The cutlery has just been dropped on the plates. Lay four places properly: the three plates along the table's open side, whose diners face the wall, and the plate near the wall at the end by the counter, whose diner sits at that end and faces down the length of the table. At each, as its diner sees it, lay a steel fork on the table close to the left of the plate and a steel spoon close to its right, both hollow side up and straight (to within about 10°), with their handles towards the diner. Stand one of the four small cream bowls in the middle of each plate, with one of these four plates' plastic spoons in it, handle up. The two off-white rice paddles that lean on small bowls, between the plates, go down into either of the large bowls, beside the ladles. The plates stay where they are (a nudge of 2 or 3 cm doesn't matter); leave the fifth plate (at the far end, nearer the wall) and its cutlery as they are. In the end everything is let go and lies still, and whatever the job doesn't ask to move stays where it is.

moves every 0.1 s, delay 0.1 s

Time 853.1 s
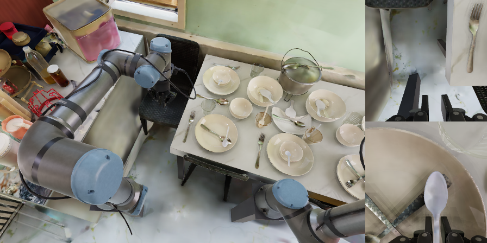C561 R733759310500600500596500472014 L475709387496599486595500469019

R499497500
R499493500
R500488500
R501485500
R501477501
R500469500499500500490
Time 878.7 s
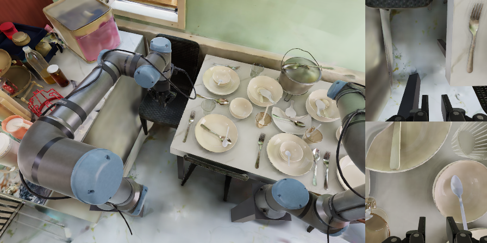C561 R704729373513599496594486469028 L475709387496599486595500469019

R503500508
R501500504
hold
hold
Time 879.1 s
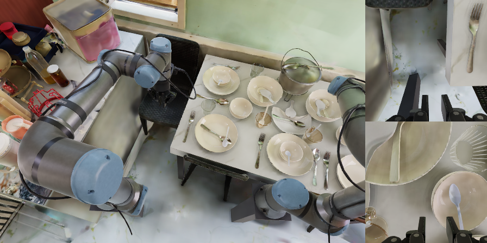C561 R705729375513599495594486469028 L475709387496599486595500469019

R501504500
R501509500
R503521500
R505532498
R507542498
R507546497
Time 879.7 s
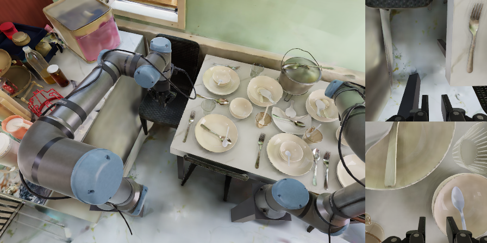C561 R707739375513599496594486469028 L475709387496599486595500469019

R506540498
R504531497
R503519498
R502514498
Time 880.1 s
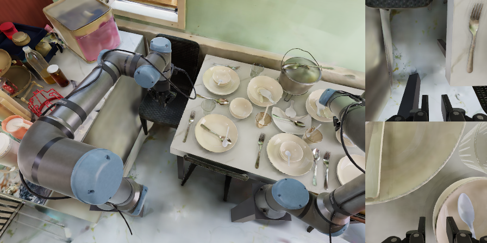C561 R708751374513599496594486469028 L475709387496599486595500469019

R501507499500500499472
R500503499500500499472
R500500499500500499473
R500499500500500500489
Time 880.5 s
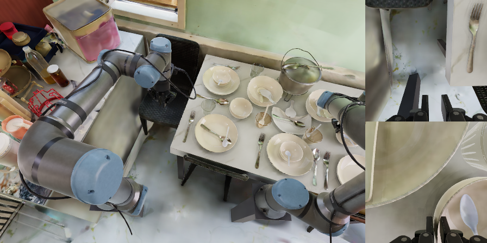C561 R709753374514599495594485469003 L475709387496599486595500469019

hold
hold
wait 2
R500495500
R500491500
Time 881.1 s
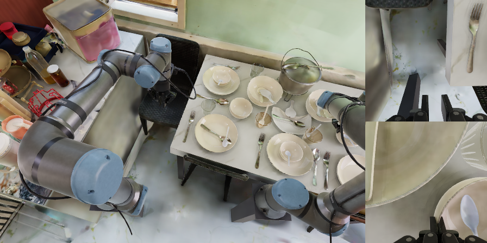C561 R709752374514599495594485469003 L475709387496599486595500469019

R500480500
R500473500
R500457500
R500449500
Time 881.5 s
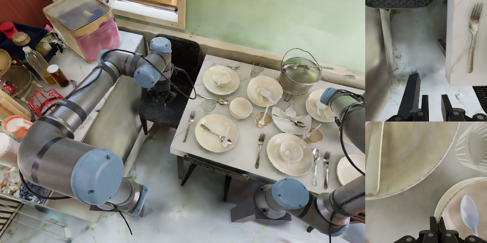C561 R709744374514599495594485469003 L475709387496599486595500469019

R500450493
R500459485
R499476467
R498486455
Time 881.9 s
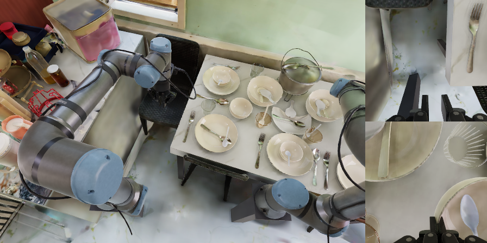C561 R708728369514599495594485469003 L475709387496599486595500469019

R496497437
R496498429
R496500423
R497500423
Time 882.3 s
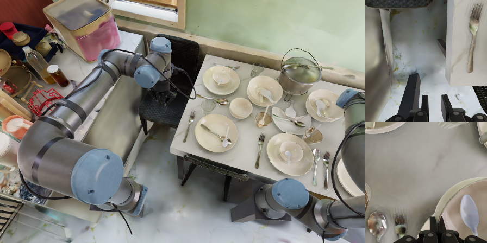C561 R706727345514599495594485469003 L475709387496599486595500469019

R497501429
R497502435
R497511453
R498518467
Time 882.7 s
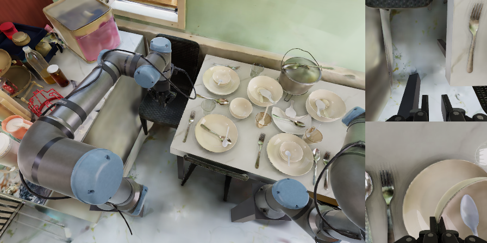C561 R705728321514599495594485469003 L475709387496599486595500469019

R499519485
R500514492
R500508498
R499505499
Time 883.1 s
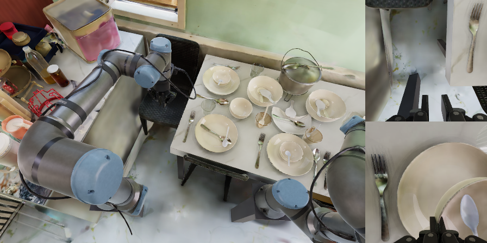C561 R704733318514599496594485469003 L475709387496599486595500469019

hold
hold
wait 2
R500506500
R500510500
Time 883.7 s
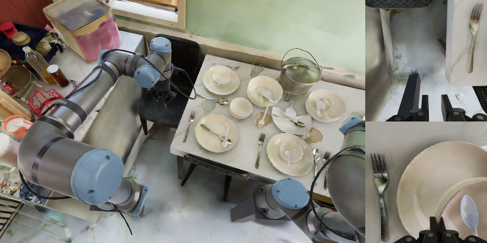C561 R704734318514599496594485469003 L475709387496599486595500469019

R500525500
R500535500
R500539499
R500533499
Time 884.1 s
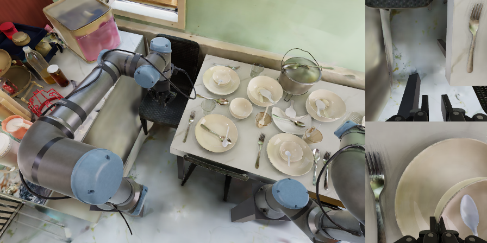C561 R704744318514599496594485469003 L475709387496599486595500469019

R500523499
R500516499
R500507500500500500521
R500503500500500500521
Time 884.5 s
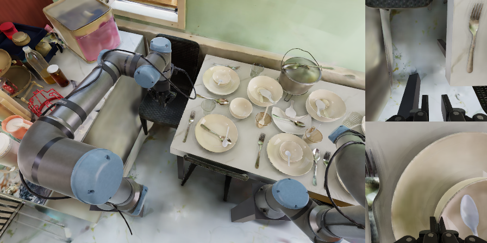C561 R704751318514599496594485469003 L475709387496599486595500469019

R500500500500500500521
R500500499500500500509
hold
hold
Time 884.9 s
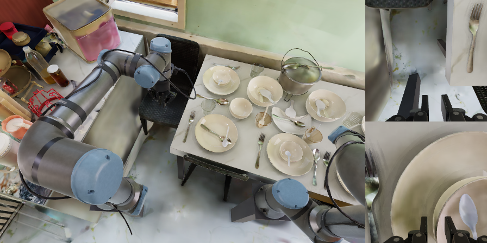C561 R704751318514599496594485469024 L475709387496599486595500469019

R500494500
R500489500
R500477500
R501470500
R499474501500498500506
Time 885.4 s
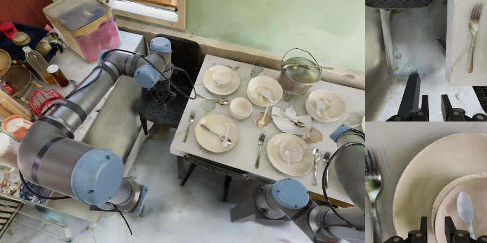C561 R704744317514599495594485469024 L475709387496599486595500469019

R497483502500496500506
R487491508499487501506
R479490515499480502500
R463492527498472503500
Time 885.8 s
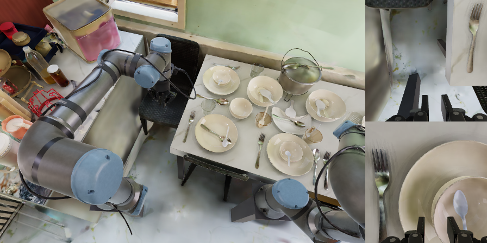C561 R701739320514599496597486482030 L475709387496599486595500469019

R452493533498469503500
R443496540498463503500
R441498541498461504500
R440499541498458504500
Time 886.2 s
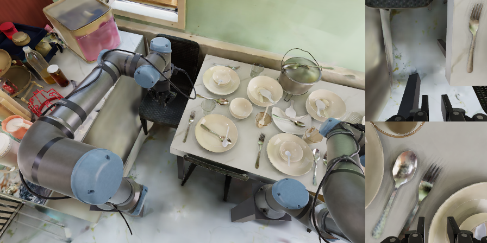C561 R682738334510599499596490525030 L475709387496599486595500469019

R439499540498458504500
R439499537498458504500
R438499535498458504500
R437499532498458504500
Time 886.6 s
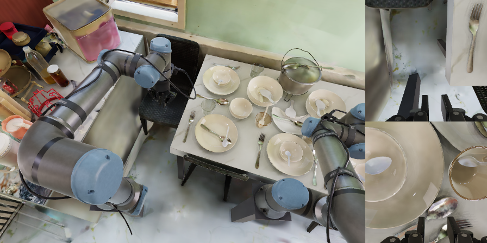C561 R661737348505600501571496570030 L475709387496599486595500469019

R435500531498457504500
R434500529498458503491
R433500527498458502491
R432500524499458501492
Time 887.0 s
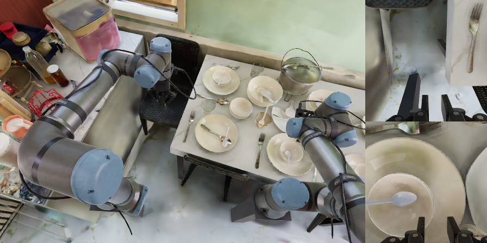C561 R638737359500600500526500597022 L475709387496599486595500469019

R431500523499458500500
R430500521500459500500
R429500519500460500500
R429501516500460500500
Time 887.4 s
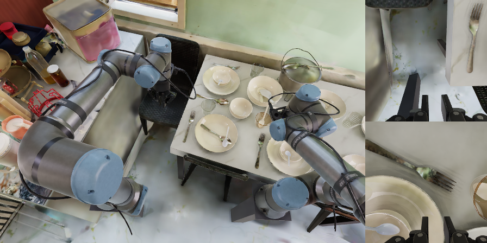C561 R613737368500600500474500597022 L475709387496599486595500469019

R428501514500459500500
R427501512500459500500
R427500511500459500500
R429499511500462500500
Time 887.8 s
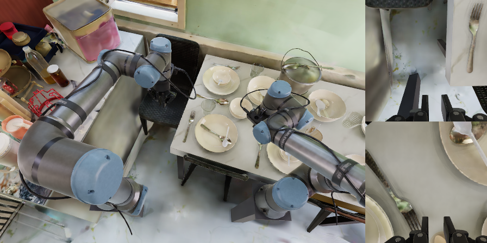C561 R587738373500600499430500572022 L475709387496599486595500469019

R432498511500464500500
R445496510500470500500
R456494509500475500500
R474494507501484500500
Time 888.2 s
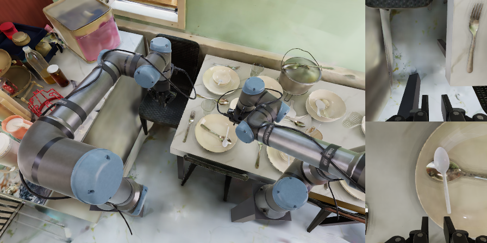C561 R566737377500600499408500539022 L475709387496599486595500469019

R484496505500489500500
R495498502500495500500
R497499501
hold
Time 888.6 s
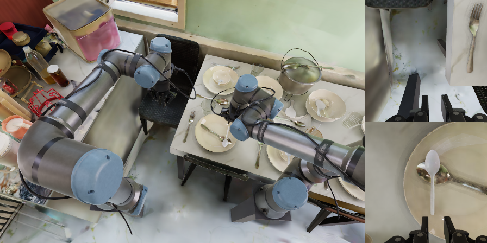C561 R562735378500600500405500530022 L475709387496599486595500469019

hold
R500505500
R500509500
R500523499
R501532499
